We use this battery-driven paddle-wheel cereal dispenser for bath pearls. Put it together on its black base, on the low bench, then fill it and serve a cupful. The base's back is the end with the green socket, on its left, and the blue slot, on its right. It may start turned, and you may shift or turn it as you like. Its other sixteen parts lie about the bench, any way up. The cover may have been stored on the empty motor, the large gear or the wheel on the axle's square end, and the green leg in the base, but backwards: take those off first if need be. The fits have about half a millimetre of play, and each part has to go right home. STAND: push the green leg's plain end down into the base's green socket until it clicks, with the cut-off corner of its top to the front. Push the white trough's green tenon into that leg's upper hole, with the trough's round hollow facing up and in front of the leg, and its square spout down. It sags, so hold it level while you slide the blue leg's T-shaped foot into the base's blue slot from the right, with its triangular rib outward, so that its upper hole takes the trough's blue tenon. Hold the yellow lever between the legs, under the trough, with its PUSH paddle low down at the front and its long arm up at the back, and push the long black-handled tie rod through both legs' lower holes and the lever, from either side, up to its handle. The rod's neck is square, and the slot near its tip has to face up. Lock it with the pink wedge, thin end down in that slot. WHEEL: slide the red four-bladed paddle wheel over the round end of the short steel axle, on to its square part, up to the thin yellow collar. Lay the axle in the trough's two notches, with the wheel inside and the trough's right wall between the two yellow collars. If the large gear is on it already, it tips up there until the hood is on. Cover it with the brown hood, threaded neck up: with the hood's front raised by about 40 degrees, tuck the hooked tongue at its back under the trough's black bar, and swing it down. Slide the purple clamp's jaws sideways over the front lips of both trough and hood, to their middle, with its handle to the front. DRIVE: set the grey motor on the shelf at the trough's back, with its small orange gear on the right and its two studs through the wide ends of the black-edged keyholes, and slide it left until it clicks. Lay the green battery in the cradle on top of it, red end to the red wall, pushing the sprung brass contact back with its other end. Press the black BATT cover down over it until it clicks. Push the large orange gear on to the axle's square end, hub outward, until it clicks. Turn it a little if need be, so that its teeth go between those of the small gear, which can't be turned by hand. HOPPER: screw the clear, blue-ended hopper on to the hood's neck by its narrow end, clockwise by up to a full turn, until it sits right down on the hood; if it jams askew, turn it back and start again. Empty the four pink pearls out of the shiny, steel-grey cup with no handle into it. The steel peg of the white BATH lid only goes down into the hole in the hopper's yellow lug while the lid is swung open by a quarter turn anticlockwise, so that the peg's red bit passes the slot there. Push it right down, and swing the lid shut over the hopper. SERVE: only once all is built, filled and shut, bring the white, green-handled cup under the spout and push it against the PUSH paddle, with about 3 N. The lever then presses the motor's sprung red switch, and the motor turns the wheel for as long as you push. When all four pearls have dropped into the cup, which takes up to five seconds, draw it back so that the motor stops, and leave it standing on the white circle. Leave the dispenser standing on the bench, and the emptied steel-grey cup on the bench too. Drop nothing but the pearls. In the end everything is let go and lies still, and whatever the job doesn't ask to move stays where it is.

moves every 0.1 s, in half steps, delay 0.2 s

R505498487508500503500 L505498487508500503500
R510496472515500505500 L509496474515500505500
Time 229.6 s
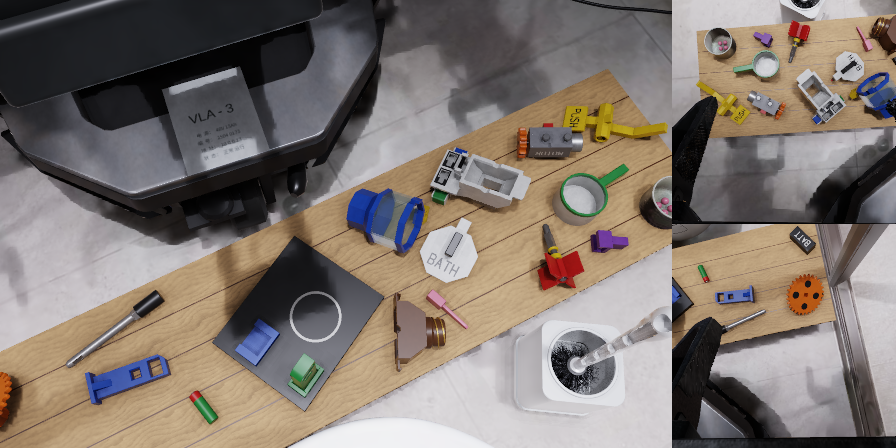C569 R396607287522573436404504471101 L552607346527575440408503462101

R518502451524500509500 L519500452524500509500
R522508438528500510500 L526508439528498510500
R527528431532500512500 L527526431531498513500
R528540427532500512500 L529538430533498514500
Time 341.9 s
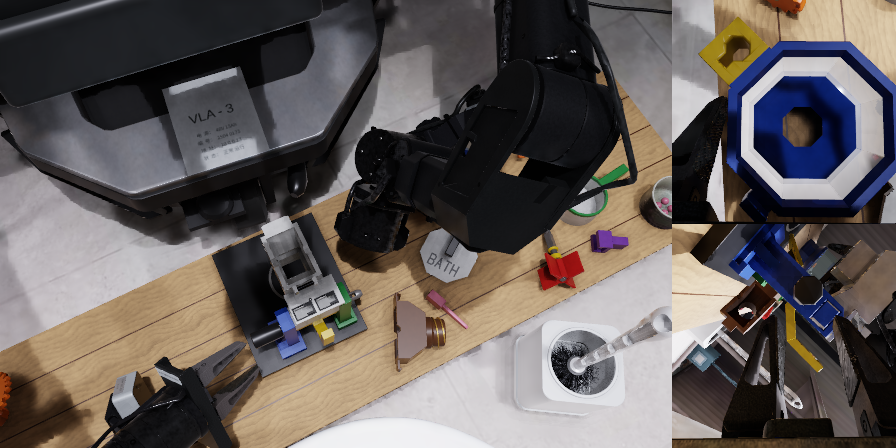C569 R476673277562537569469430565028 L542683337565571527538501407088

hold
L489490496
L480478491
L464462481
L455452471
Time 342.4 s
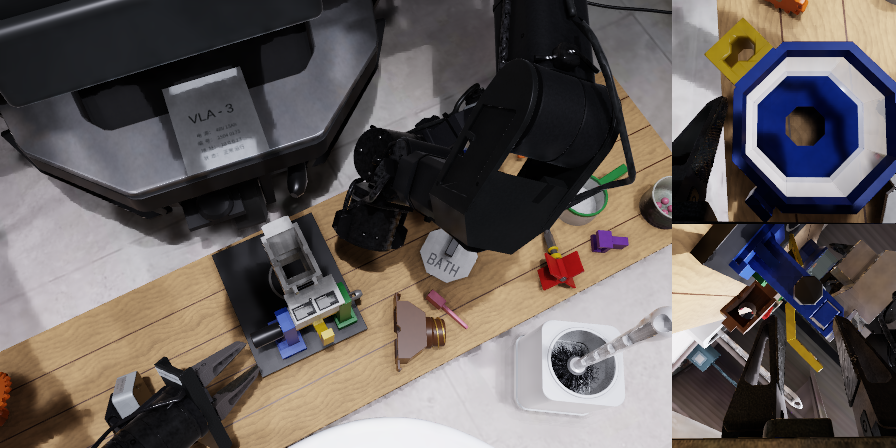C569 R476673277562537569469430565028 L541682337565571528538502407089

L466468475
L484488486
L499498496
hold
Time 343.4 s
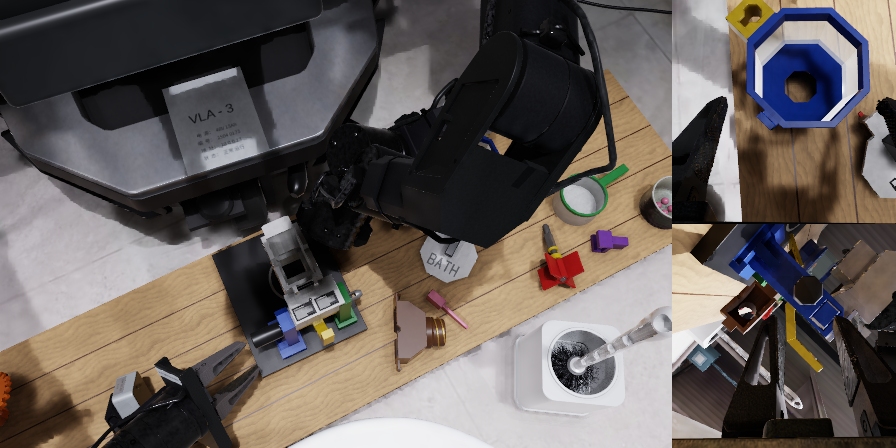C569 R476673277562537569469431565028 L535675334565571527537501407089

R502376501 L520432486503524520490
R459396496488486504514 L535468479501536526475
R419428490473472509514 L542504473500548530480
R395462485464464517526 L535522468498552523470
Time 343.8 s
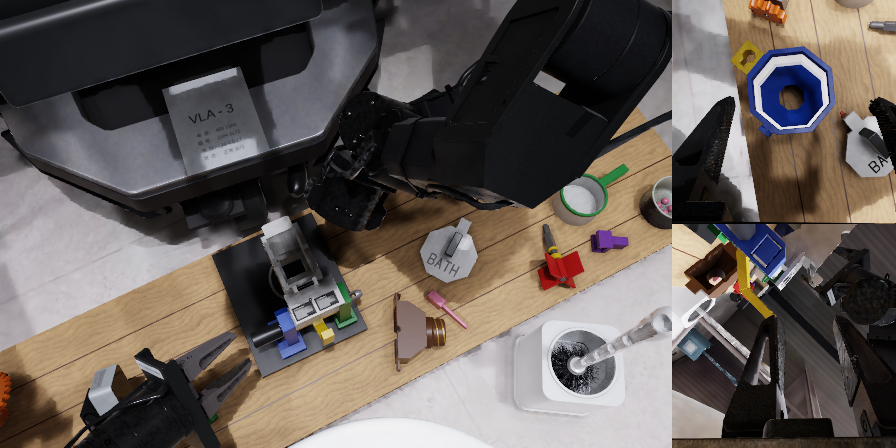C569 R475654276561538569468432566031 L538664332561576520524507403076

R391484489458460517519 L521524461497558520480
R425490496455460513529 L489524443493562514474
R453490506454462511521 L467522433490562509484
R508488518449462507530 L438526425491560501491
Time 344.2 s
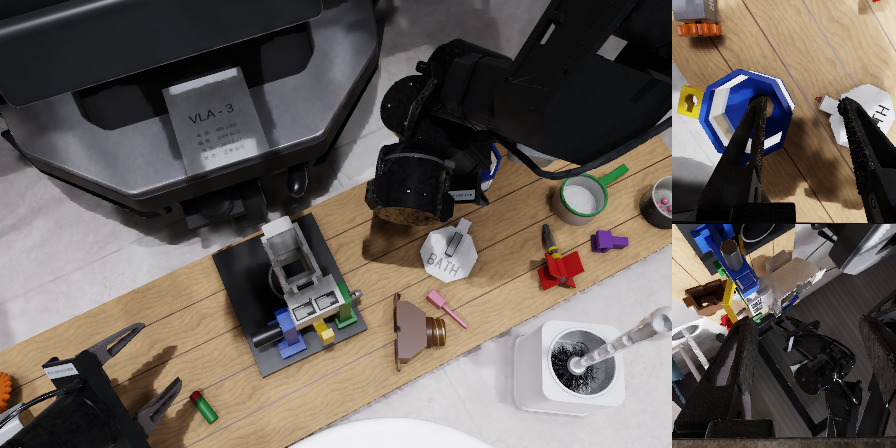C569 R456648273538563568455448573063 L541668323551586498483508402039

R541488528449464507520 L422524417489558494500
R588488540453466502514 L420542422488550493500
R608492547454470503505 L428558434488540493500
R623494553460474500500 L463560466496520494500
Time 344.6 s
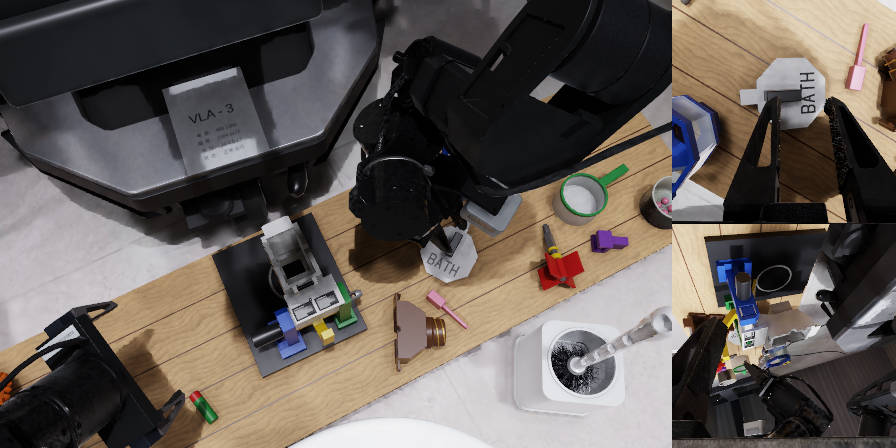C569 R457647275517587546440472575096 L531672307545584472443503418026

R627492550465478498500 L490552488
R628498546467480499500 L506530494
R627504543467482499500 L510520497
R580532531482490498500 L504510499
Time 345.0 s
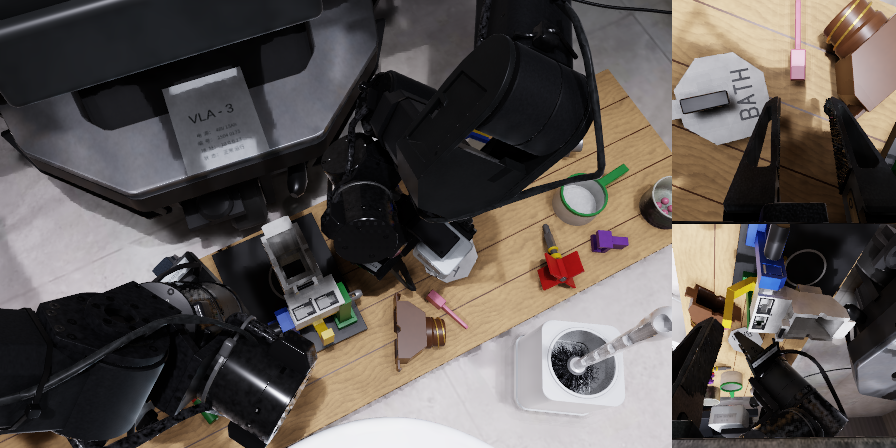C569 R479647283509597521428491569100 L524681300543582463433502426026

R534556517496496499500 L502506501
R501544498 L502504501
R499518497 L501502503
L501502503
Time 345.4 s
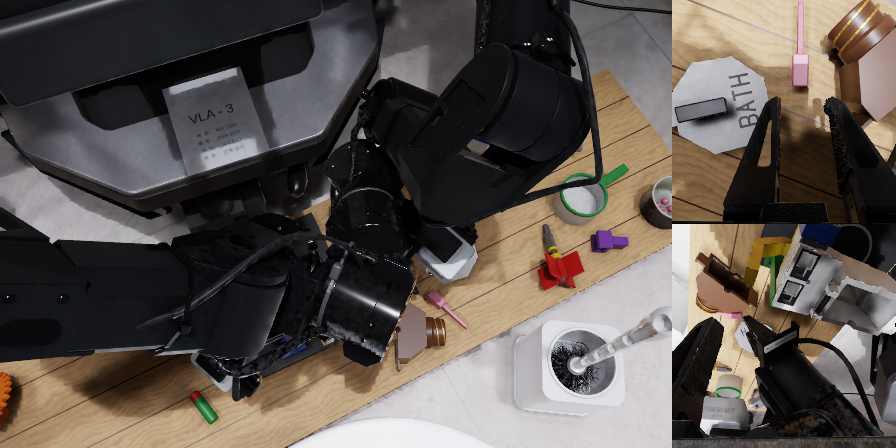C569 R491653288507599511424498565100 L525683300544582463433502426026

R504496499 L501504503
R502496501 L501504503
R502496501
hold
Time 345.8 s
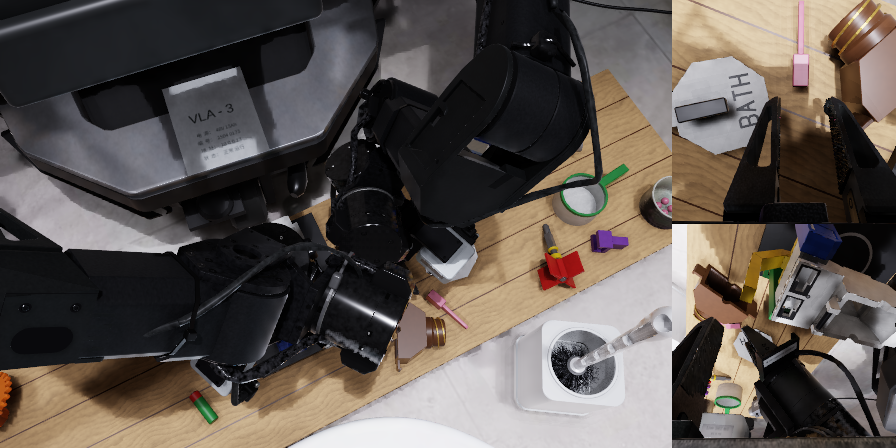C569 R491655287507599511424498565100 L525683300544582463433502426026

hold
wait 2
L509512493
L515522488
L517526487
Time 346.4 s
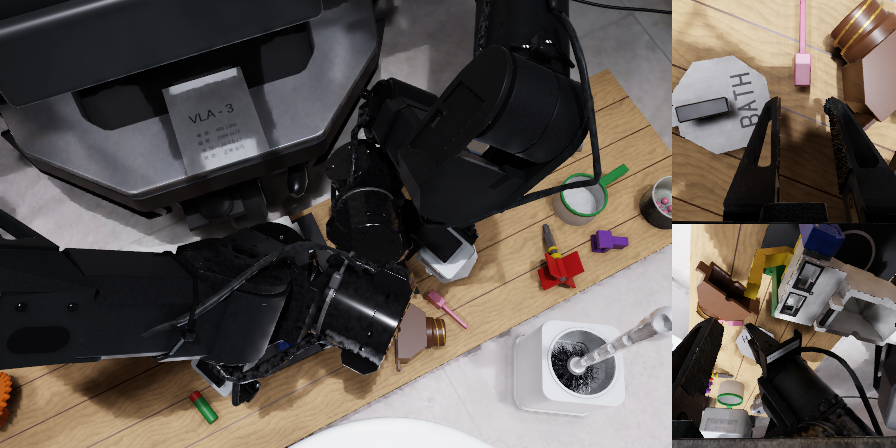C569 R492654287507599511424499565100 L525683300544582463433502426026

L511518493
L506514494
L506514494
L508514495
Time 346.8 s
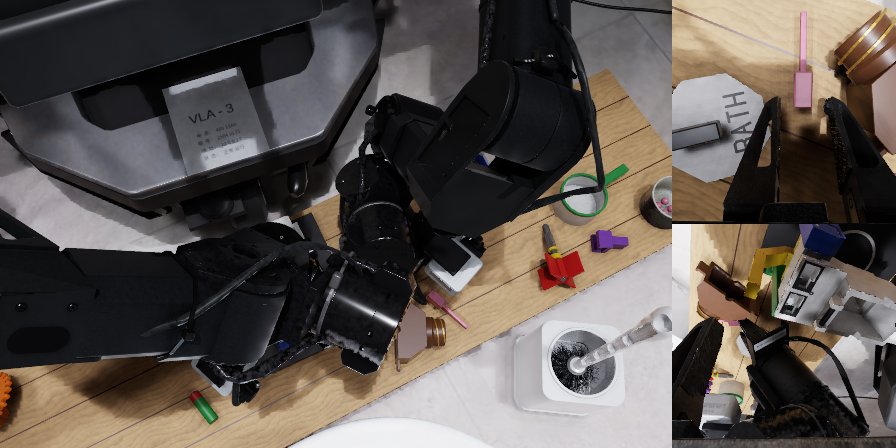C569 R492654287508599511424499565100 L527687298544582463433502426026

L508514495
L505510498
L505508498
L505510498
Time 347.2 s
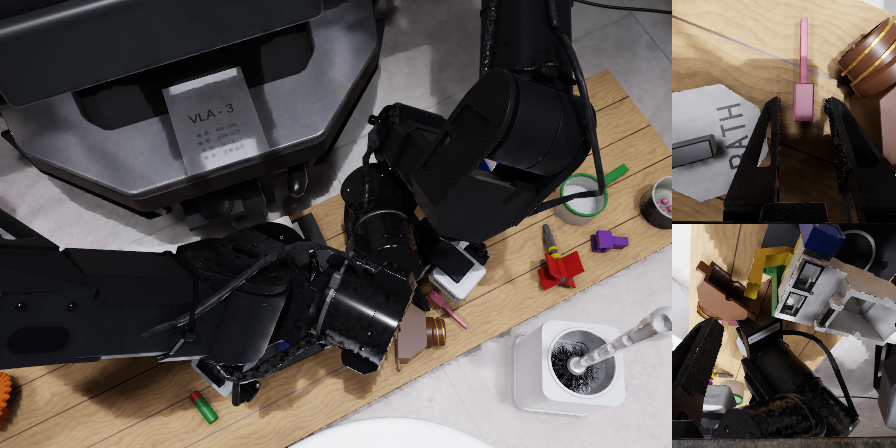C569 R492654287508599511424499565100 L529690297544582463433502426026

L505508498
L502504501500500500474
L500502500500500500474
L499502502500500500487
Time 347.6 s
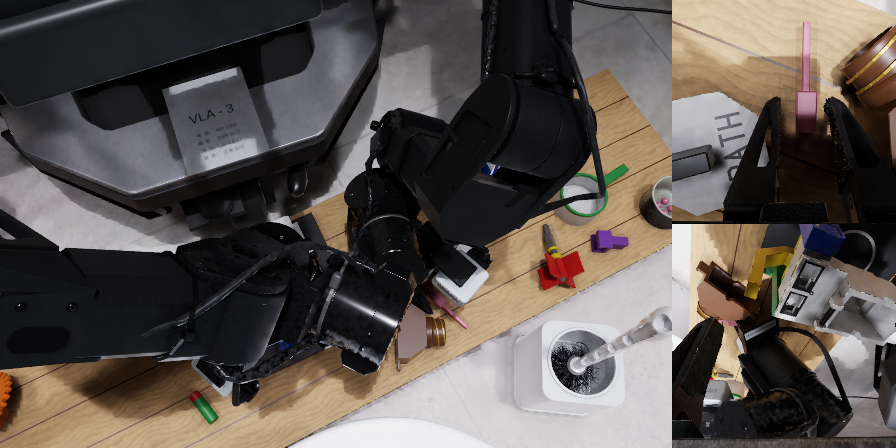C569 R492654287508599511424499565100 L530691296544582463433502426020

L499500502502500501491
L499502502502502501491
L500500500500502500491
hold
hold
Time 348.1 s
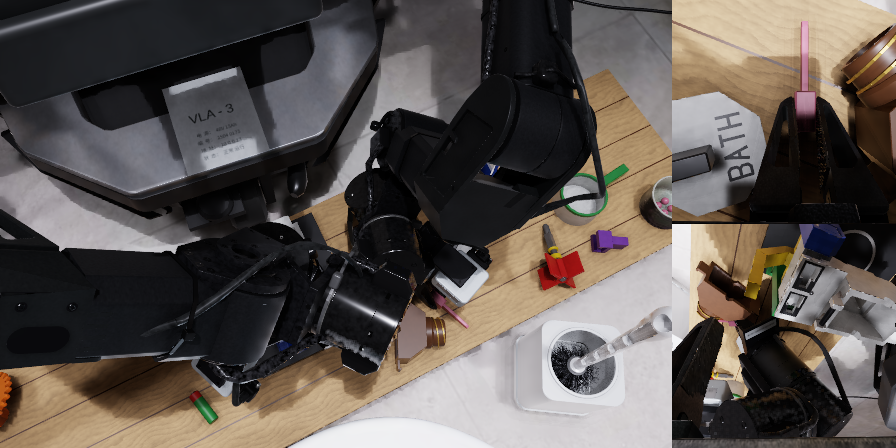C569 R492654287508599511424499565100 L530691296544582463433502426010

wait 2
L497482503
L495464502
L494428498499500502491
L493400491496500505491
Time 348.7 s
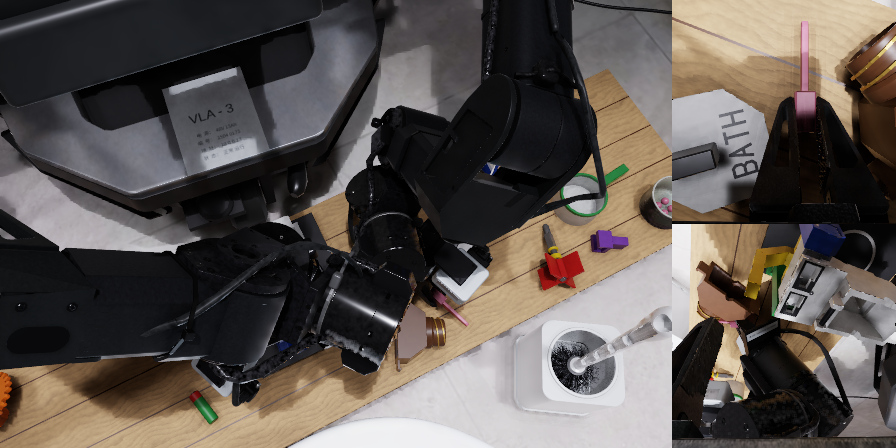C569 R492654287508599511424499565100 L530690297543582463432503426010

L483416489487490529491
L470446494484482551491
L469464497485480558491
L474468497487480559491
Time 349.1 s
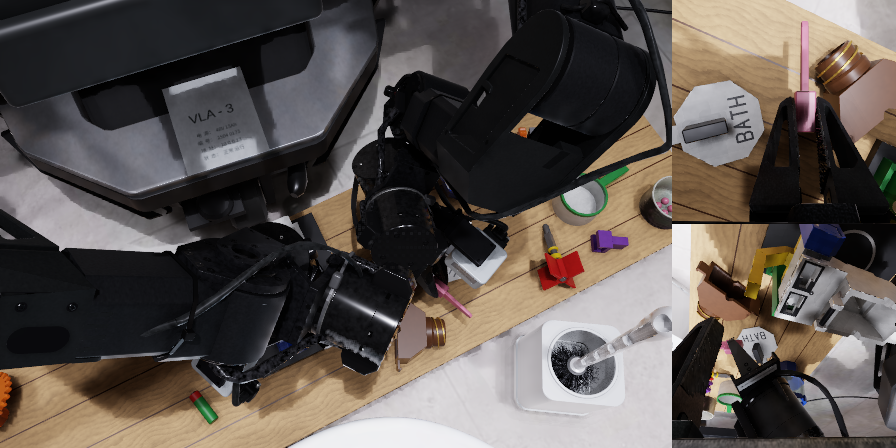C569 R492654287508599511424499565100 L527677296533586460437489423011

L476468496490478558491
L475470498492478557491
L475470498496478558491
L476472496498478559491
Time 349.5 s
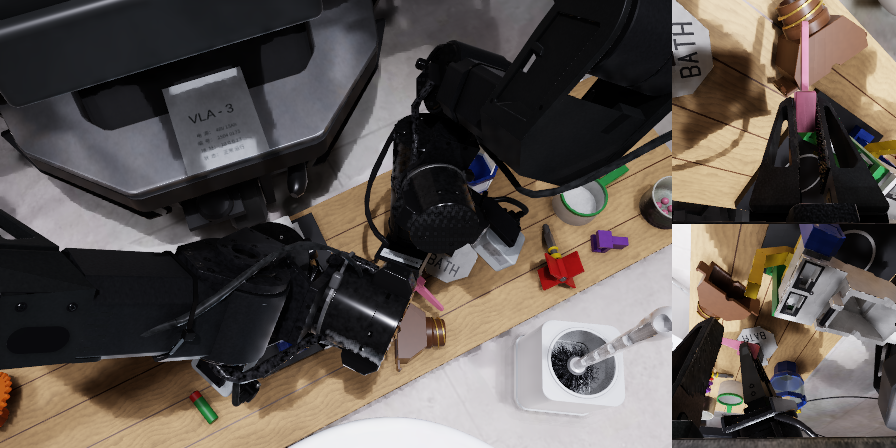C569 R492654287508599511424499565100 L519672297499590457460460417011

L476472496502478558491
L475472498505480557491
L475474498509482558491
L475476498511482559491
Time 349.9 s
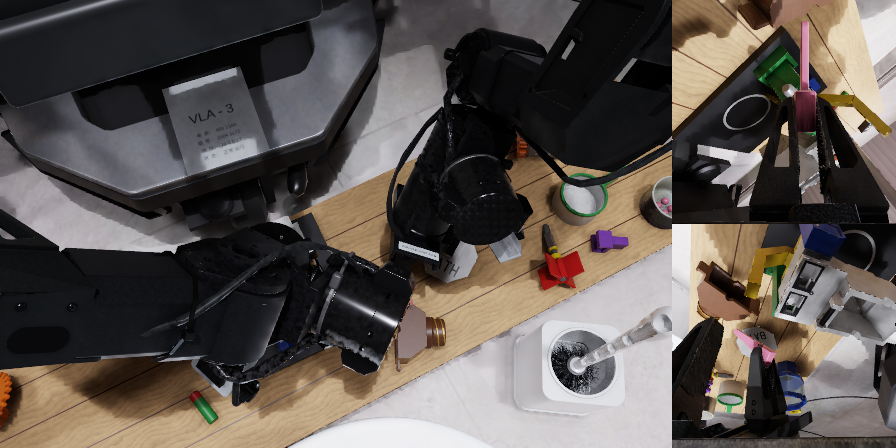C569 R492654287508599511424499565100 L512667297466583455494451413011

L476478496515484559491
L474478497518486557491
L477490492512490543491
L479502488507494528491
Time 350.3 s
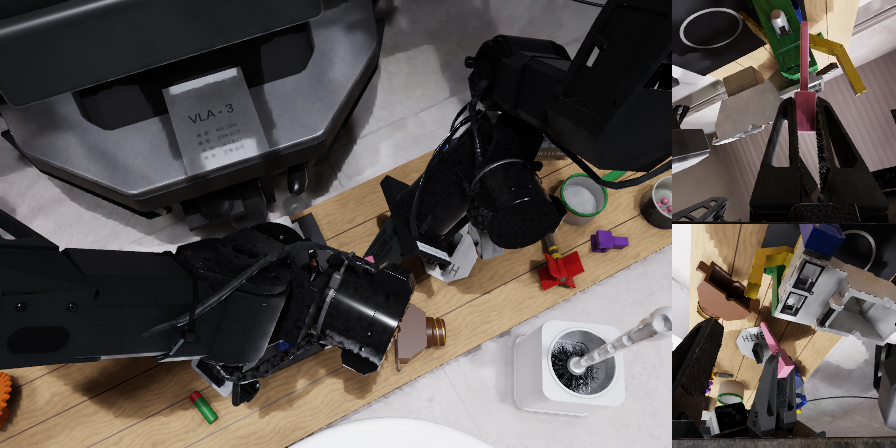C569 R492654287508599511424499565100 L506661297438566457524464410010

L487510489503498514491
L496512492
L502510494
L501508498
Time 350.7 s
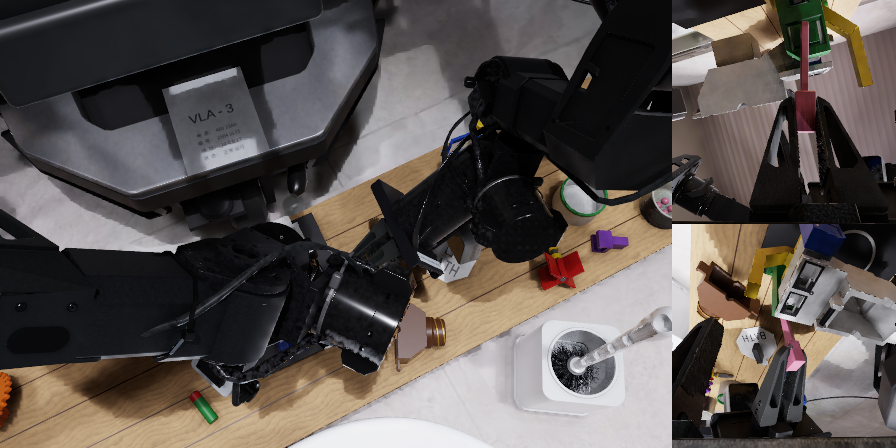C569 R492654287508599511424499565100 L502661296428556459532475409010

L501504496
L501500496
L502498494
L499498496
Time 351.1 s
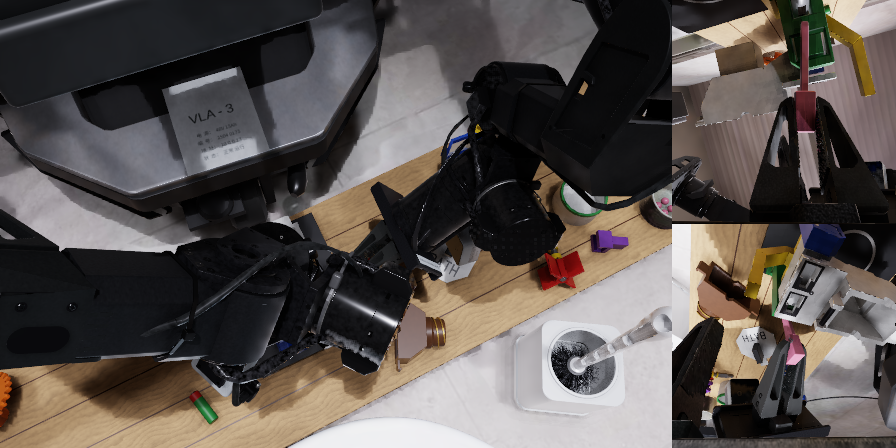C569 R492654287508599511424499565100 L502663297428556459532475409010

L499498496
L501498496
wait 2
L498502499498496499491
L498502499498494499491
L494506504500494500491
L491506507502494501491
L492502505
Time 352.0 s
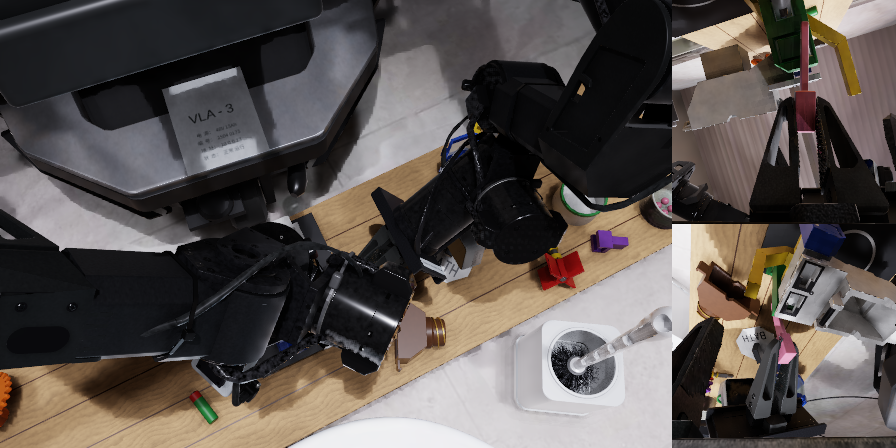C569 R492654287508599511424499565100 L503663295430555455535473410010

L494500506
L496500505
L497500503
L496500505
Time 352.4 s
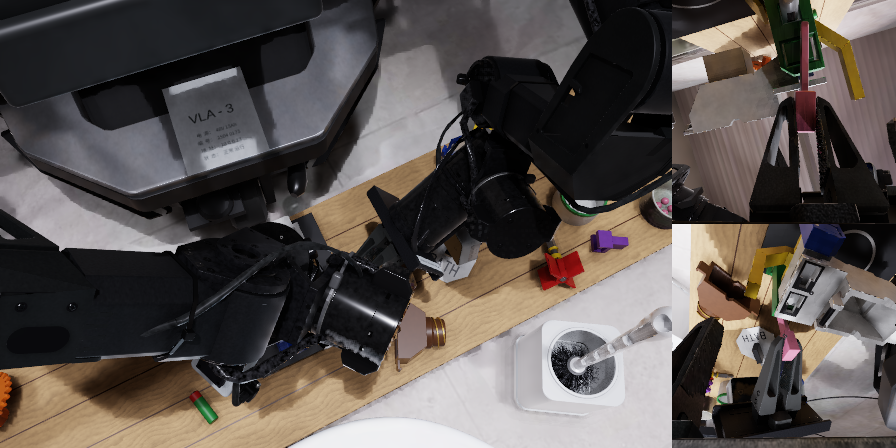C569 R492654287508599511424499565100 L502663295431556454537473411010

L497500503
L497500503
hold
hold
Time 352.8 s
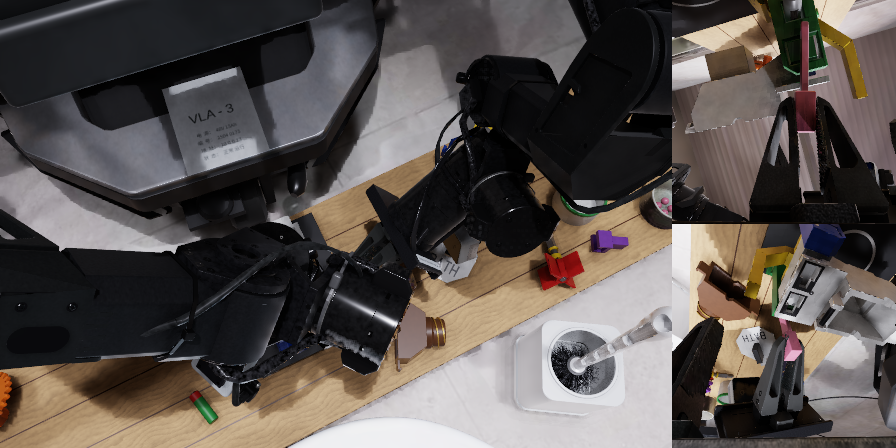C569 R492654287508599511424499565100 L502663296431556454537474411011

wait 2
L497502501502500501491
L497504503504500501491
L499506502
L500508500
L501508498
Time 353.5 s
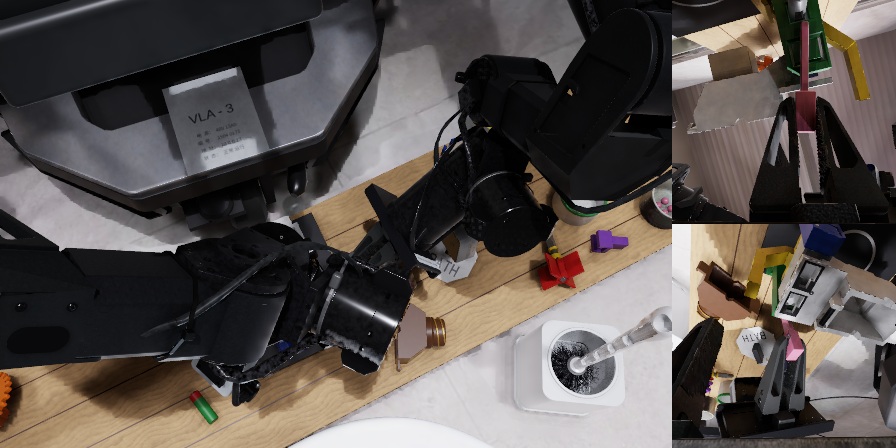C569 R492654287508599511424499565100 L502664296431556455537475411011

L503508497
L503506499
L502504501
L501502504
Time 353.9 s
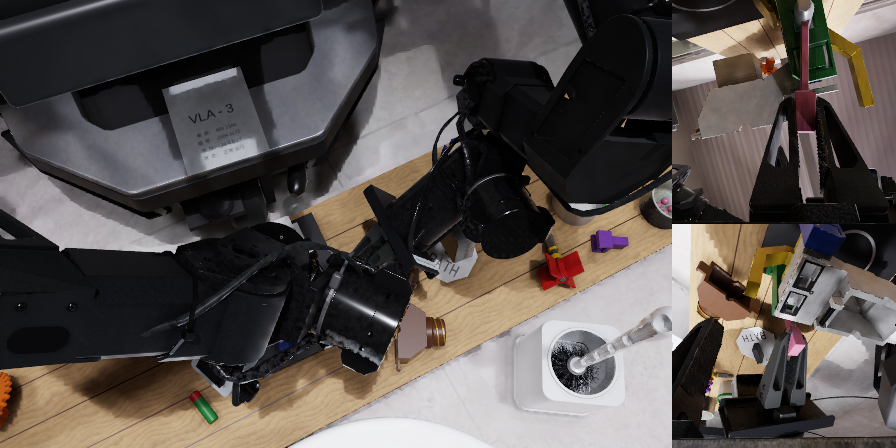C569 R492654287508599511424499565100 L501665296431556455537475411011

L502504507
L503504503506500502491
L505504498509500503491
L506502496511500504491
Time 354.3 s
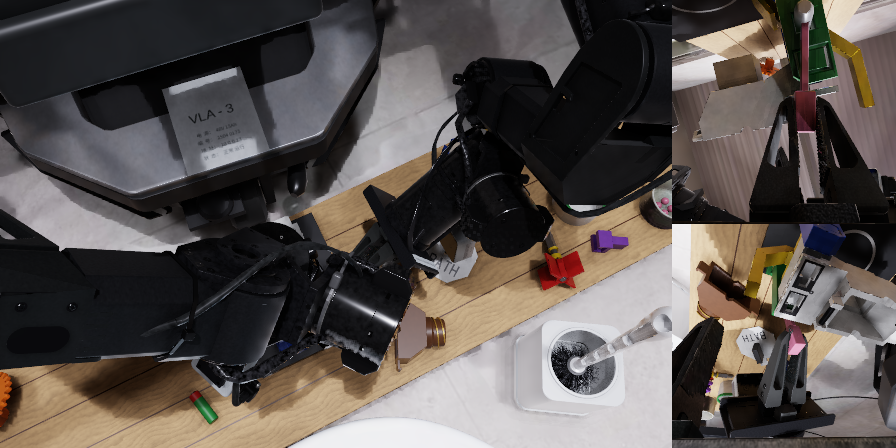C569 R492654287508599511424499565100 L501665296431556455538475411011

L506502494512500502491
L508504495512500502491
L508504495511500504491
L506504496509498503491
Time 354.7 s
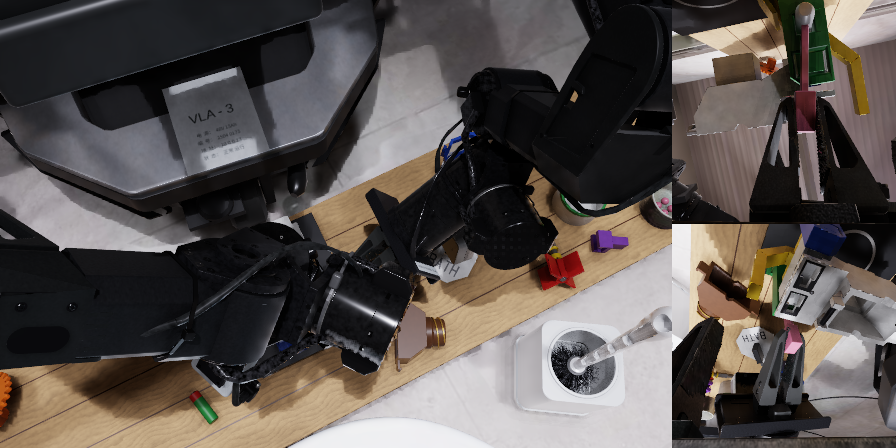C569 R492654287508599511424499565100 L502665296429557459538482409011

L506504494509498503491
L506502494509500503491
L508502495509500503491
L508502495509500503491
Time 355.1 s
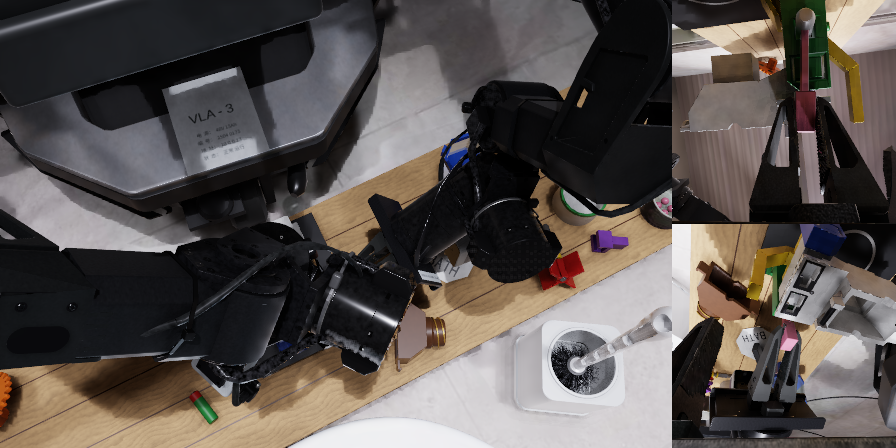C569 R492654287508599511424499565100 L502666295428558463538489408011

L508502495509500503491
L506506496508498503491
L505508498
L505506498
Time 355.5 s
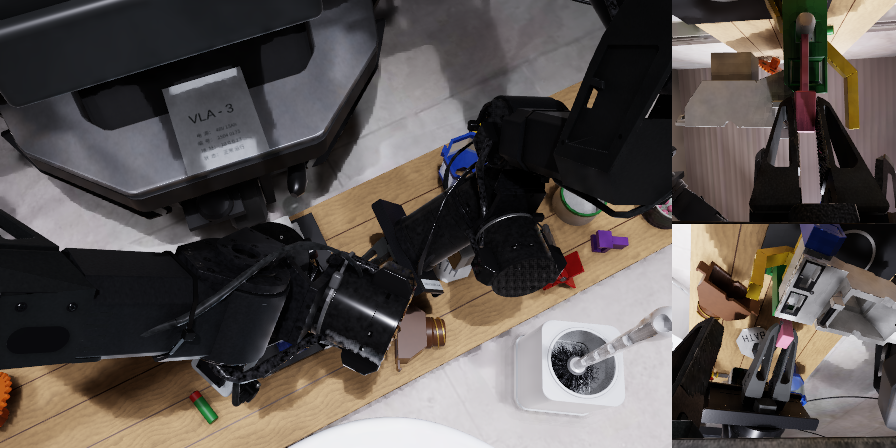C569 R492654287508599511424499565100 L502666294426558467538496408011

L507504498
L507504498
L505504498
L505502498
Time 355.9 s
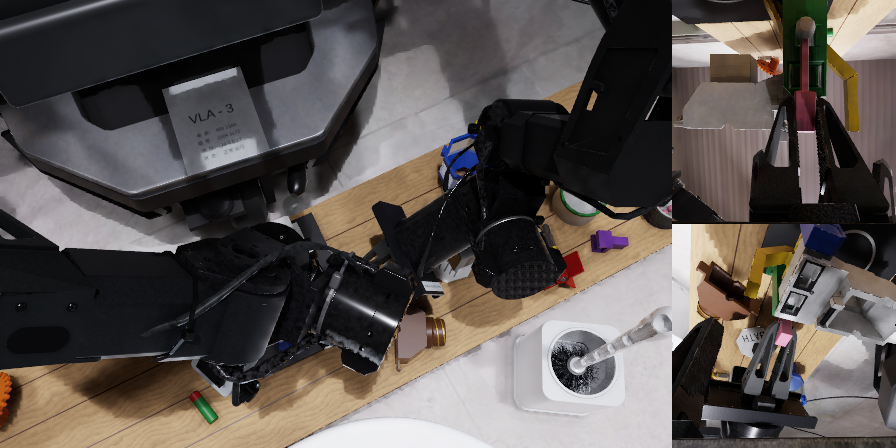C569 R492654287508599511424499565100 L502667294426558467538497408011

L504502499
L504502499
L504502499
hold
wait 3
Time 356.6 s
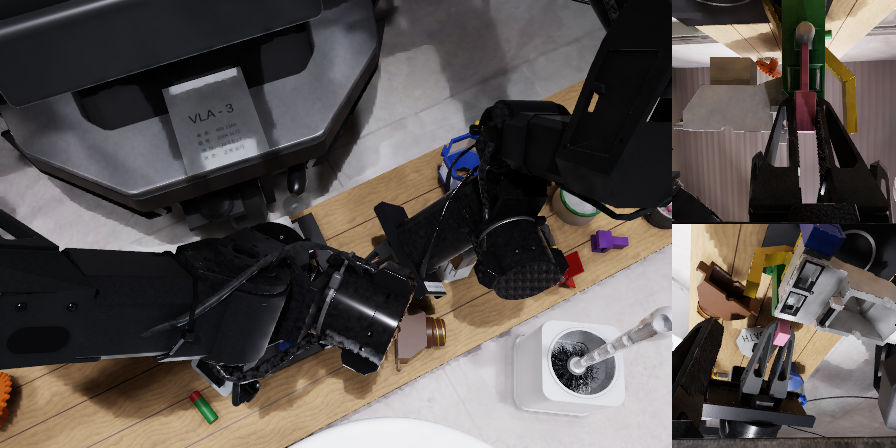C569 R492654287508599511424499565100 L503667294426558467539497408011

L501506498
L501512498
L501516498
L501516498
L501514498499500502491
L503512499499500504491
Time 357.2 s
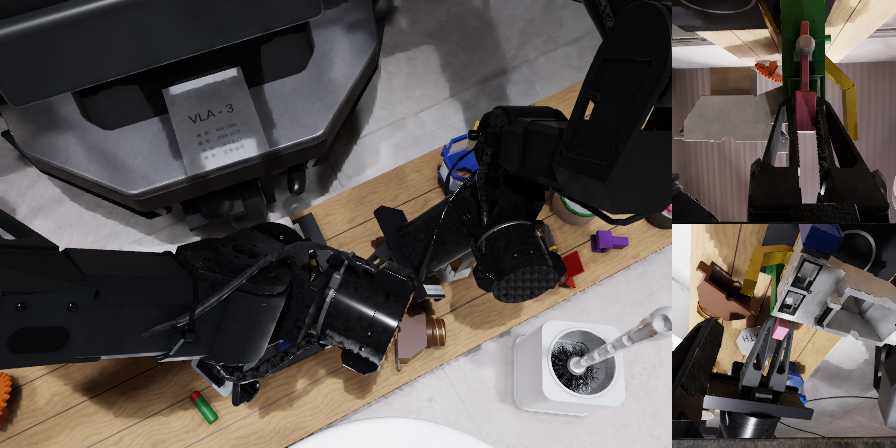C569 R492654287508599511424499565100 L503669294426558467539497408011

L502514501
L501516503497500501491
L501510503
L501512503
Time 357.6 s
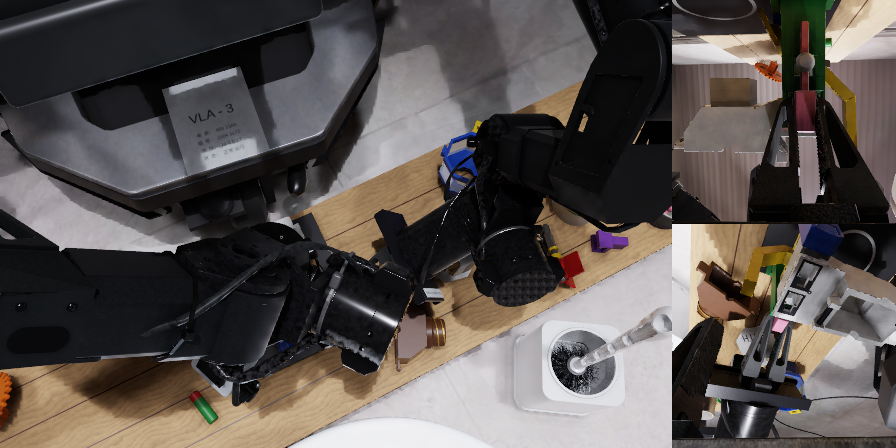C569 R492654287508599511424499565100 L503671294424556467539498408011

L501516503500500500491
L501516503
L501514503
L503512503
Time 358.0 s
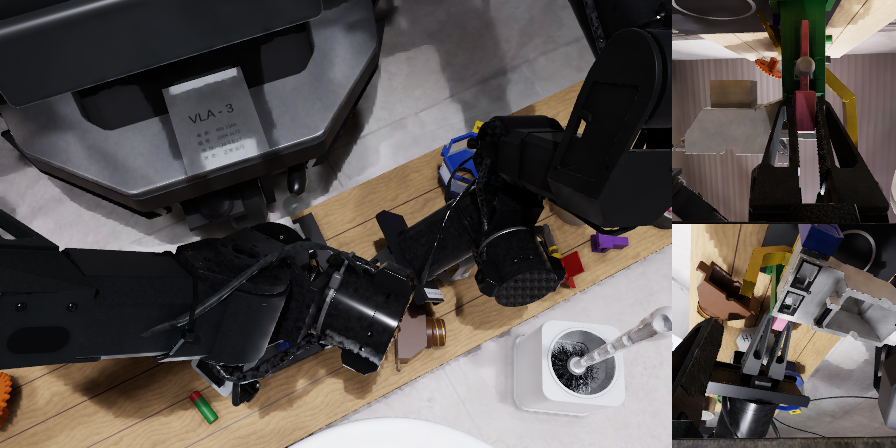C569 R492654287508599511424499565100 L503672294423554466539497408011

L503512503
L503512503
L503510503
L503510503
L503508503
L503508503
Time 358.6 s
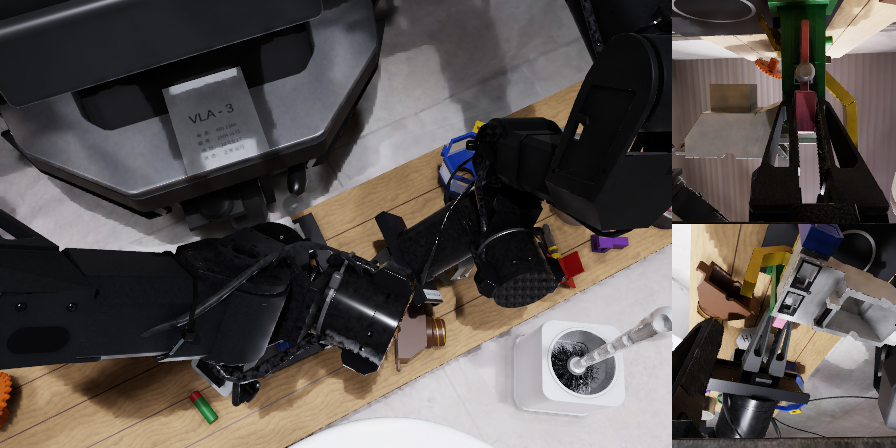C569 R492654287508599511424499565100 L503672294423554466539497408011

L503508503
L503508503
L503508503
L503508503
L503508503
L503508503
L503508503
L503506503
L503504503
L503504503501500498515
L503504503501500498515
L501502503503500499512
L498494499
L497492497
L497492497
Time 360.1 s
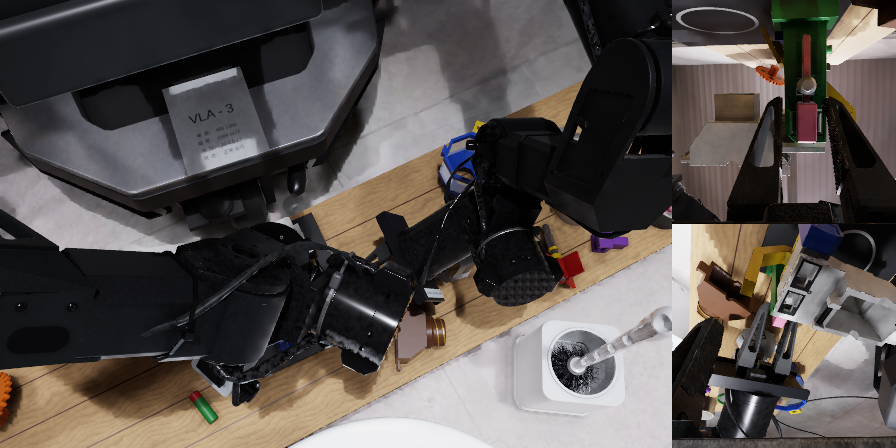C569 R492654287508599511424499565100 L504674294424556466539497408024

L497494497
L508486501
L514478507
L535468515
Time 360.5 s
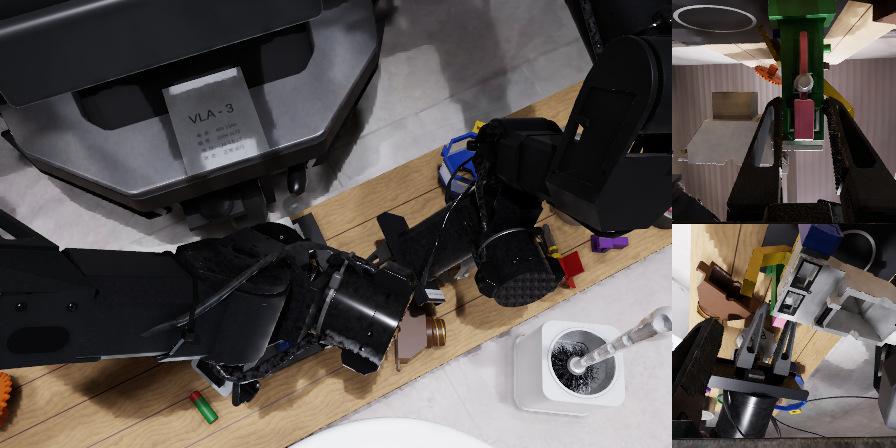C569 R492654287508599511424499565100 L504674294424556466539497408024

L551464523
L540478514
L517492506
hold
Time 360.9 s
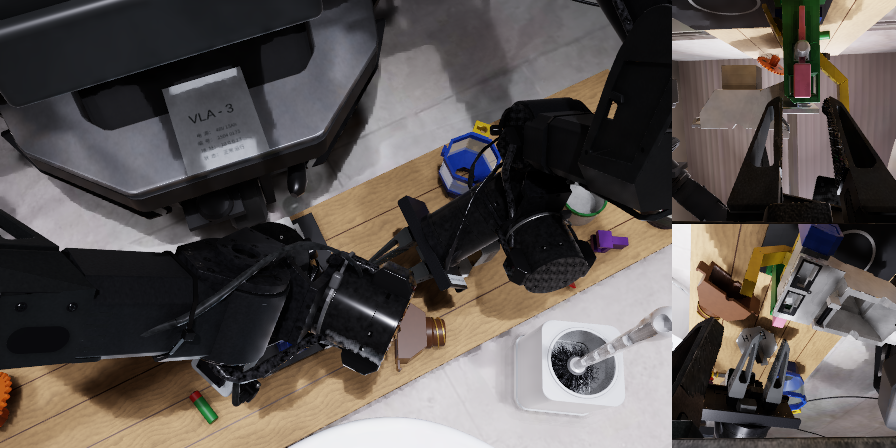C569 R492654287508599511424499565100 L510668296424555466538497408024

L499502504
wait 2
R503496503503488491491 L521502518515494499507
R507494505507476481491 L545502535529488498507
R507488509506466470479 L579500547544482495516
R506488513505458463483 L595498549551476493513
